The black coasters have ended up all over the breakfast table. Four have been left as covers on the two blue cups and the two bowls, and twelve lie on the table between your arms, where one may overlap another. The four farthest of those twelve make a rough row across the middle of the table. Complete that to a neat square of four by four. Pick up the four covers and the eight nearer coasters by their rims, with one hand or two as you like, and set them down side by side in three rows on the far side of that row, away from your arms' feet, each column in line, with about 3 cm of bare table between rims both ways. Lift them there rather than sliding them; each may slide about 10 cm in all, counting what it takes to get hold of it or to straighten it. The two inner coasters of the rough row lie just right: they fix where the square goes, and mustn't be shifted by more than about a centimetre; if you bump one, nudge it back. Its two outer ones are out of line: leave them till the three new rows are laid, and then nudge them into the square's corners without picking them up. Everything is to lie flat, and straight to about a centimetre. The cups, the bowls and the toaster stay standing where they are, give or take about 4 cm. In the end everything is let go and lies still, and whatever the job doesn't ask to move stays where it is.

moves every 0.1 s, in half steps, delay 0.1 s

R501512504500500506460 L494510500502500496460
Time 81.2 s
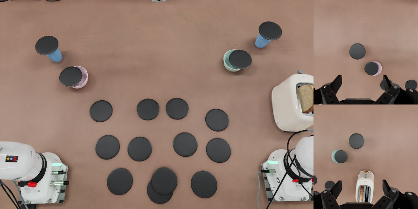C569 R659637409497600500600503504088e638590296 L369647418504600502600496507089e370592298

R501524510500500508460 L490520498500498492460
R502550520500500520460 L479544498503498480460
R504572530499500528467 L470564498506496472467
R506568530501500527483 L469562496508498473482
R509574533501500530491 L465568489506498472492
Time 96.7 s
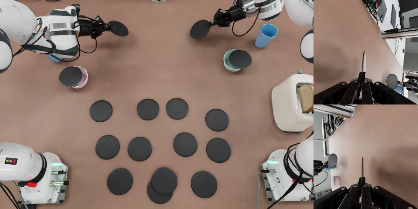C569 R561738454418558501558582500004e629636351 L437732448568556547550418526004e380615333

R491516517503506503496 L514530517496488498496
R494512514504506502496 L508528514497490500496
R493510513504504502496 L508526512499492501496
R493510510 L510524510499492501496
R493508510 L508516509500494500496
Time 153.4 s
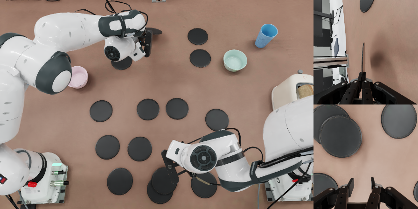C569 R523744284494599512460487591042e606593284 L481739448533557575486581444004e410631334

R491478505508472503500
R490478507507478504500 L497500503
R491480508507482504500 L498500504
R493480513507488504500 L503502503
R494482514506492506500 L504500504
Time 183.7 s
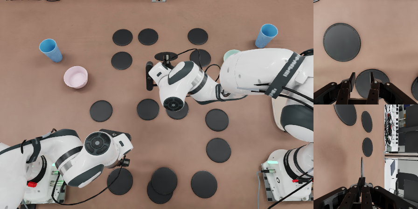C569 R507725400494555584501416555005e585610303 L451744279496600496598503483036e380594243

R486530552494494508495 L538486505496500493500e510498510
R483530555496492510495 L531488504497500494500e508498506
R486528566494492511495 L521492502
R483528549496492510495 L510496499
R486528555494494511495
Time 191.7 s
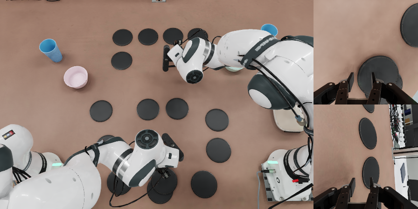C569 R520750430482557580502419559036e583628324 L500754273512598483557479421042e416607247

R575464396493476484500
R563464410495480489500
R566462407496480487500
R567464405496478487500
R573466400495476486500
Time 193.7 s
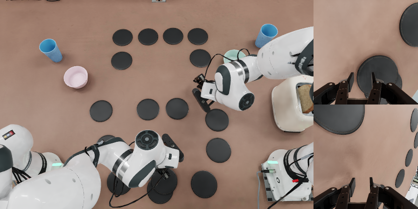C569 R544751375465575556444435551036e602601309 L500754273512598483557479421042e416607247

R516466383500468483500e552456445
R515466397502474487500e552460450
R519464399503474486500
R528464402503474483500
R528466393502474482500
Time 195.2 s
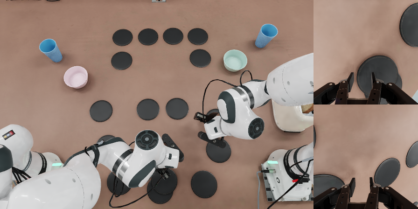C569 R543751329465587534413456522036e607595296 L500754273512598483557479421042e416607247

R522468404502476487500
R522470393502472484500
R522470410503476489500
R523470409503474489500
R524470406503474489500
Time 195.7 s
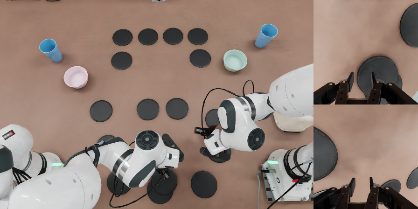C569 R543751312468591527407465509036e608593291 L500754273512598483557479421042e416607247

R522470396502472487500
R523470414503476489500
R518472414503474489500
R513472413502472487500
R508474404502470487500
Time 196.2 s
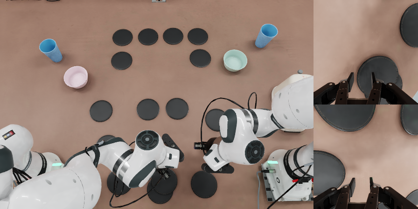C569 R542751297472594521404472497036e609593287 L500754273512598483557479421042e416607247

R513474427502476490500
R503474431502476490500
R493476432503474489500
R482476423502470487500
R492478439504474490500
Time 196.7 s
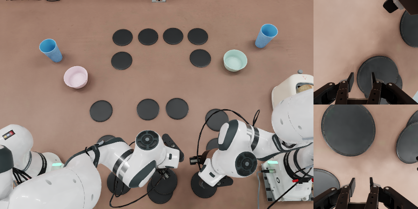C569 R536750282477596514404479484036e608592284 L500754273512598483557479421042e416607247

R489482442503474489500
R483486444505474487500
R469488438503470483500
R476492448503474486500
R472496444502474484500
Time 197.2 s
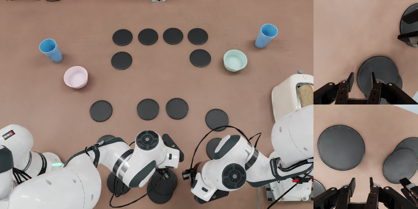C569 R529747270481598511406485470036e606593280 L500754273512598483557479421042e416607247

R469504438500472483500
R462506431498470480500
R470508443499474482500e460518516
R470512443498476483500e451522521
R474514450496476482500
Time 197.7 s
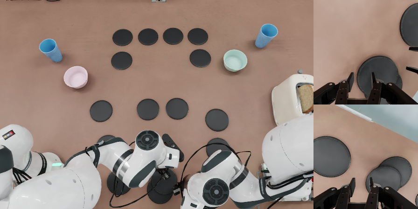C569 R520747258486599508410491457036e601595280 L500754273512598483557479421042e416607247

R474516456496476482500
R480516461498478483500
R492512472498484486500
R499514476499486487500
R505514479499486487500
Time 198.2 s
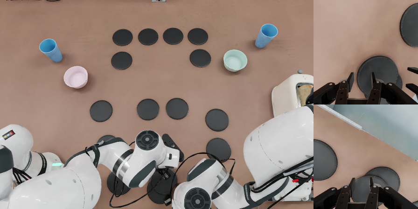C569 R513749251491599506414495449036e593600284 L500754273512598483557479421042e416607247

R508514482500486489500
R508512482500486489500
R509512483499486490500
R510508488500488492500
R514510492500490492500
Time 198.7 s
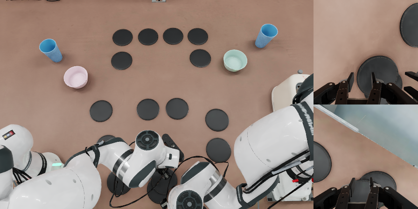C569 R511752248494600504416497445036e588603285 L500754273512598483557479421042e416607247

R517514495502490493500
R520512498502490493500
R520508500503490494500
R517504503503490494500
R514500506504490496500
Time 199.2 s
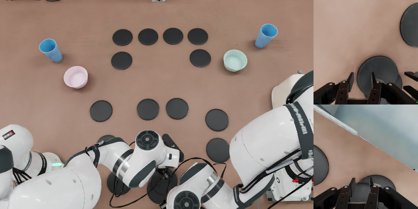C569 R512753247495600503416498445036e586604286 L500754273512598483557479421042e416607247

R514500506504490496500
R515500507504490496500
R514500506504492496500
R513498505
R508496503
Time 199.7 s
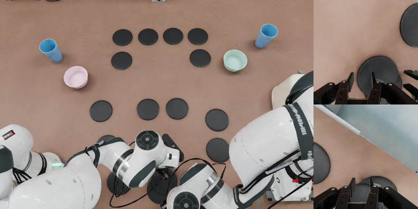C569 R513754247497600504419500442036e586604286 L500754273512598483557479421042e416607247

R506494503
R504494502
R503494503
R503494503
R503494503
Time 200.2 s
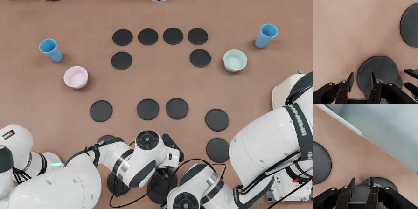C569 R513754247498600504419500441036e586604285 L500754273512598483557479421042e416607247

R503494503
R503494503
R503494503
R504496502
R504498502
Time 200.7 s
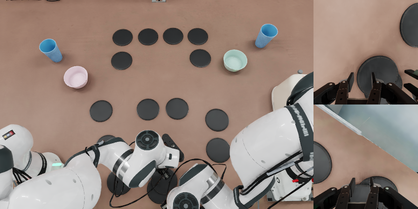C569 R513753247497600505419500442036e587604285 L500754273512598483557479421042e416607247

R504500502
hold
hold
hold
hold
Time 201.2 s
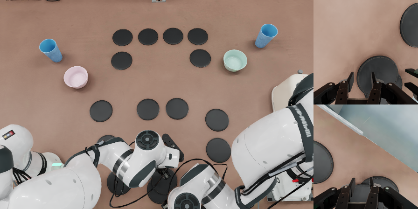C569 R514753248497600505419501442036e587603285 L500754273512598483557479421042e416607246

hold
R499510499 L499506499
R499518499 L499510499
R497522497 L499514499
R497524494 L499514499
R495522491 L500518500
R495522491 L500522500
R493524490 L500524500
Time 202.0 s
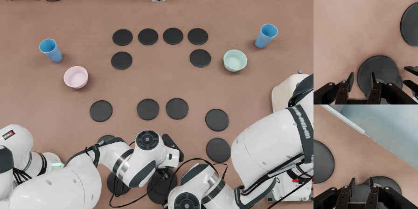C569 R514754249498600506419502442036e587603284 L500754273512598483557480421042e416607246

R493524490 L501524499
R495524489 L504522499
R493526487 L507520499
R493526487 L508518500
R492528488 L508518500
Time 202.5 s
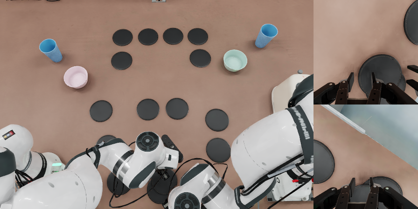C569 R514755249498600506419502442036e587603284 L498756273511598484557481420042e417608245

R492526488 L511518500
R492526488 L511518500
R490526487 L511516500
R490526487 L513514502
R492524488 L513514502
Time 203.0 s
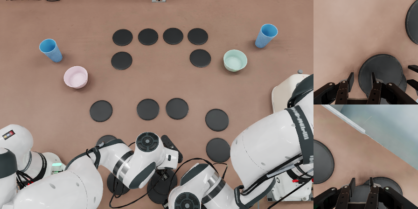C569 R514756248498600506419501441036e586604284 L498757273510598484558481421042e418608245

R492518491 L513514502
R489508494 L511512503
R489502497 L508510506
R489502497 L507504504
R489502497 L503504503
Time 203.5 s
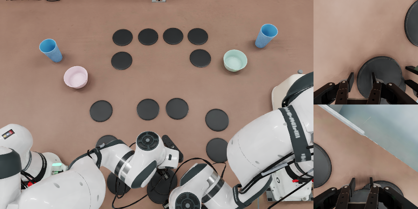C569 R515758248497600505419501441036e584605285 L500758273512598482557479421042e419609245

R490502496 L500504503
R492502497 L497504503
R496502498 L497504503
L497504503
L497504503
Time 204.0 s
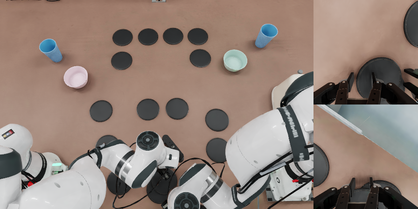C569 R513758247497600505419500442036e584606285 L500758273512598482557479421042e419609245

L496504501
L496504501
L496504501
L496504501
L497504497
L500504492
L502504487
L505504485
L505504482
L505504482
L506504480
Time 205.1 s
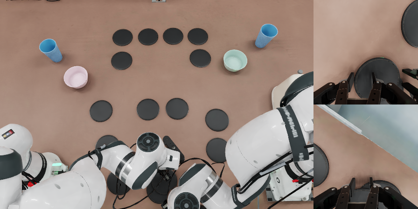C569 R513758247497600505419500442036e584606285 L501758271513598483556478420042e419610245

L506504480
L506504480
L508504479
L500500500500500500500
hold
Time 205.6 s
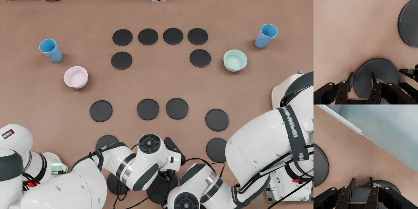C569 R513758247497600505419500442036e584606285 L503758270513598483555478420042e419610245

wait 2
L494502497500498503500
L495504491
L493506490500496503500
L495506486
L498506483
L498506483
L498506483
L498506483
L498506483
L498506483
L498506483
L498506483
L498506483
L498506483
L498506483
L498506483
L498506483
L498506483
L498498483
L498492483
L498480483
L499470482
L500458480494494506500
L501446477489494505500
L499448476487496504500
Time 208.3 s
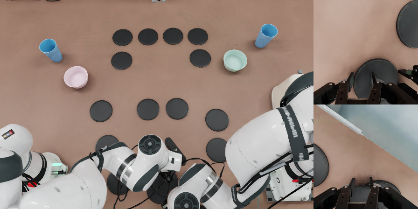C569 R513758247497600505419500442036e584606285 L503757270513598483556478420042e419610245

L495454474487496504500
L494460473490496504500
L492462472490498504500
L492464472493498504500
L492464472493498504500
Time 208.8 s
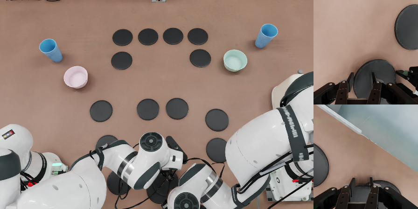C569 R513758247497600505419500442036e584606285 L504755270513597482557477421042e418609245

L494466473491498503500
L494474476493498501500
L492482477493498501500
R501502504 L493492481
R501502507 L496500487
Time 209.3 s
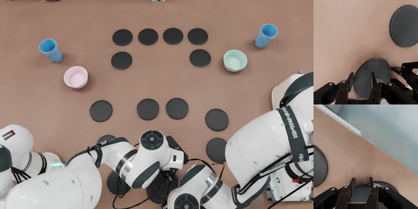C569 R513758246497600504419500441036e584606285 L503750268512597479558475422042e416606247

R503502509 L497506491
R503502509 L500508494
R503502509 L500508494
R503502509 L502508496
R503502509 L502508496
R503502509 L502508496
R503502509 L502508496
R503502509 L502508496
R503502509 L502508496
R503502509 L502508496
R503502509 L506502492493500507500
R503502509 L509496489486500514500
R503502509 L514492486477498519500
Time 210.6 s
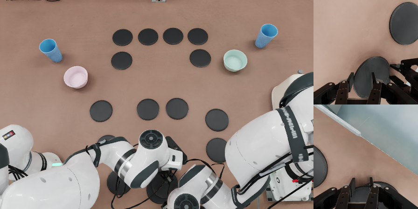C569 R513758246497600504419500441036e584606285 L501750267509596475559475423042e415606248

R503502509 L527492488474496522500
R501502510 L534498492473498523500
R503502511 L535510497475502526500
R503502511 L531526509480514528500
R503502511 L523544525484524526500
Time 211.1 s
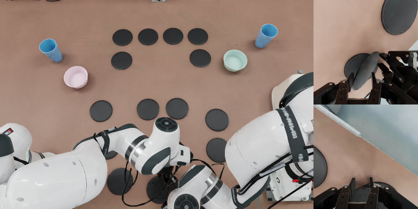C569 R513758246497600504419500441036e584606285 L502742259495589454563467429042e420607252

R503502511 L520552530487534521500
R503502511 L518554530487544515500
R503502511 L516550529483546505500
R503502511 L515546527477544497500
R503502511 L515540530471534487500
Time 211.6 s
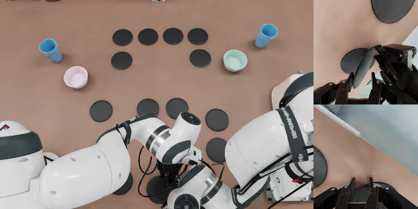C569 R513758246497600504419500441036e584606285 L503742258476581446550463422042e429615256

R503502511 L512536533465524481500
R503502511 L512532533467512477500
R503502511 L516530529469502477500
R503502511 L515532524472496477500
R503502511 L511532520475494477500
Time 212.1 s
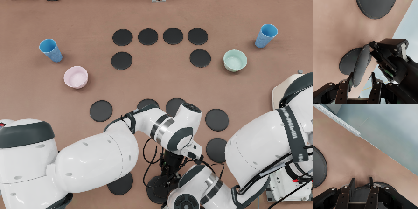C569 R513758246497600504419500441036e584606285 L503740260478572435539445426042e433617262

R503502511 L507530519471488470500
R503502511 L505524520467482465500
R503502511 L504522521470478465500e506502530
R503502511 L501518524474478470500e504500527
R503502511 L501514524479478473500
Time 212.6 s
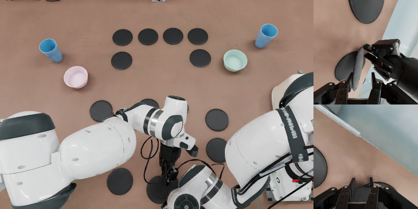C569 R513758246497600504419500441036e584606285 L504741260494562422535428440042e433617265

R503502511 L502514523481480474500
R503502511 L502516526488484478460
R503502511 L502518526493488484460
R503502511 L502520526497492489460
R503502511 L505522523499494490474
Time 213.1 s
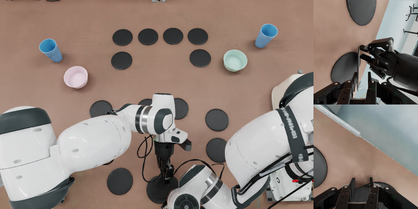C569 R513758246497600504419500441036e584606285 L504739260504556417533421448012e432616267

R503502511 L505524523499494490489
R503502511 L507524521499494490492
R503502511 L509522519499496490493
R503502511 L511520512499496493494
R503502511 L514516503500498494495
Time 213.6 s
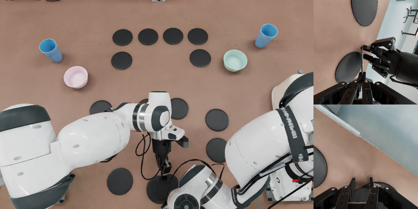C569 R513758246497600504419500441036e584606285 L503741263508555417532419450005e432615269

R503502511 L513514499
R503502511 L511512497
R503502511 L510510496
R503502511 L509510497
R503502511 L509510497
R503502511 L509510497
R503502511 L509510497
R503502511 L509510497
R503502511 L509510497
R503502511 L509510497
R503502511 L509510497
R503502511 L509510497
R503502511 L509510497
R503502511 L509510497
R503502511 L509510497
R503502511 L509510497
R503502511 L509510497
R503502511 L509510497
R503502511 L509510497
R503502511 L509510497
R503502511 L507510496
R503502511 L507510496
R503496503 L507510496
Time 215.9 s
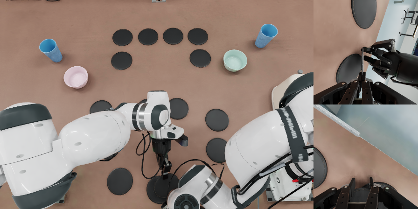C569 R513758246497600504419500442036e584606285 L504741263509554416531419451004e433616269

R504492493 L507510496
R506488492 L507510496
R507482490 L507510496
R507482490 L507510496
R506482492 L506510497
R504482496 L501498504
R500480500 L497484511504498502496
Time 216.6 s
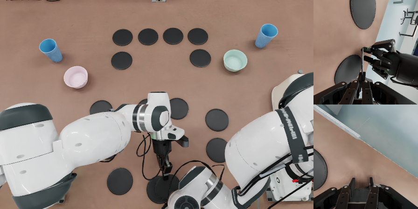C569 R514758244498600504419501442036e583606285 L505742262509554417530419450004e432615269

R499478501 L488458528504492502496
R497478500 L479432542506486500496
R497478500 L476430539504486502496
R506476500501504501500 L463428551504480502496e436436503
R511474503500506500500 L450434561503478503496e432436507
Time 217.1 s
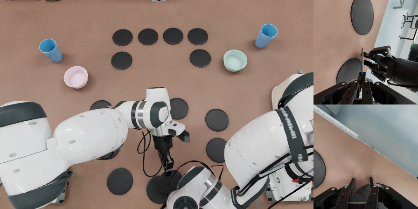C569 R512757244497600504419500442036e584606285 L507736268516556419530419450004e430613270

R515474505500508500500 L445444564503476503496
R521472508501512501506 L446456574503474503496
R528472509501518501506 L447468578501472501496
R535470511501522501506 L448476585501470501496
R534476509501518501500 L455480563499476501496
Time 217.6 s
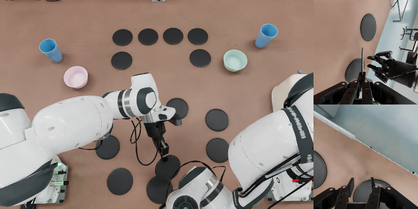C569 R512753244496600503414499448042e586604284 L503731283528560425537421451004e424607272

R539476512501522504500 L455482565500476500496
R544480514501526504500 L457484571500476497496
R546480514500532506500 L455484584502472496496e470476518
R541482511498524507500 L457482565499478496496e473478515
R541482511498526507500 L456484567499478496496
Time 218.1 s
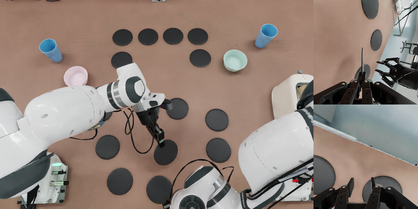C569 R517750246496600504408498461042e591600282 L501731298540562432543422455004e422605275

R542482512498528507500 L457486568499478496496
R546482514498532507500 L456488578502476496496
R539484512498526507500 L456490564502480496496
R541484514498526507500 L456490567500478494496
R541482514500528508500 L456490570500476494496
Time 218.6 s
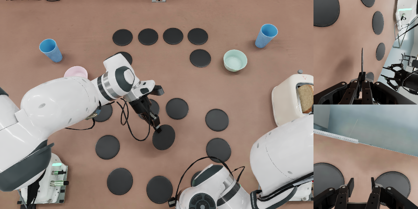C569 R522749247494600504403495476042e597597280 L498731312551563441547422458004e421605277

R544482514498532510500 L454490580500474494496
R536484512500526508500 L457490563499480496496
R539482512500526508500 L459490564500480494496e488494514
R539482512500528508500 L459492570500478494496e494496511
R542482512498532510500 L457496580502476496496
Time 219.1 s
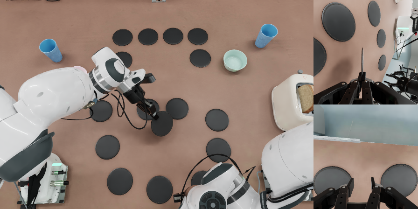C569 R527748249493600505401493492042e602595278 L496730327561561451550421464004e420605281

R537482509498526510500 L457502563501482499496
R538482511498526510500 L456508567501480499496
R539480512500528508500 L457510574503478497496
R542480512500532508500 L455510584503476497496
R535482511500526508500 L457510565501482499496
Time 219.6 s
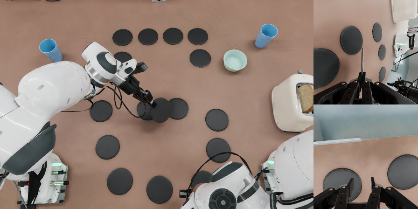C569 R533746251491599505401491511042e608592275 L492730343571560463552420469004e421605284

R535480511500526511500 L457508568501480499496
R535480511500528511500 L461506575501478499496
R539480512500532511500 L461506587503476497496
R532480511501524510500 L464506570501482499496e520518512
R532480511501524510500 L463506574503482500496e521520513
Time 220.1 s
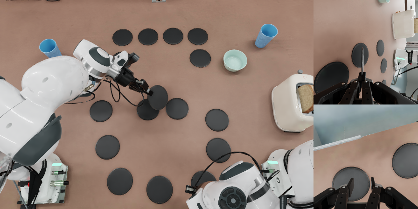C569 R537745253490599506404489526042e614591272 L489730357577559475554420475004e422607287

R535478511501528513500 L464508578503480500496
R538478511501532513500 L464506587503478497496
R534480509503524511500 L466508568501482499496
R532480511503524511500 L464514570501482499496
R528480509500524511500 L467520564501482499496
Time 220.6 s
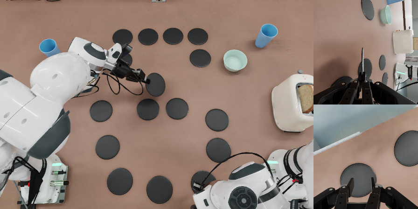C569 R543743254489599507410487541042e621589269 L486731371581558488555419480004e425611290

R527480511500524511500 L470524562501484499496
R521482508501518510500 L472524546500488500496
R517484509501514510500 L475528535500490500496
R513484507501510510500 L478530524500492500496
R511486506500510508500 L481530518
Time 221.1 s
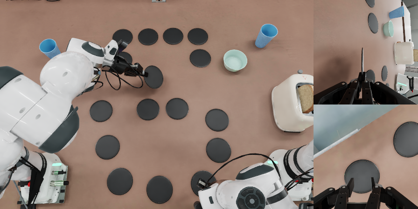C569 R546742255488599508414485550042e626589266 L484734380583556497555418483004e428614293

R510486504500508508500 L480528514499496501496
R510488504500508508500 L480524514
R507488504501506507500 L481516509e513516505
R506488503501504507500 L481514507499498501496e511514503
R504488504501502507500 L483516502
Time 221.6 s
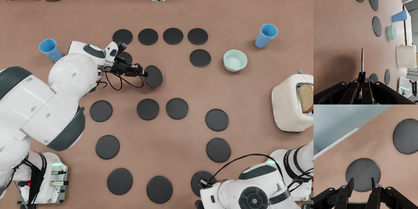C569 R547742255488599509416485552042e628589266 L483739383582557500556419484004e431618295

R506488503501502507500 L484518498
R504490504501502507500 L486514497
R503492503501502507500 L486510497
R501494504 L484504498
L484500498
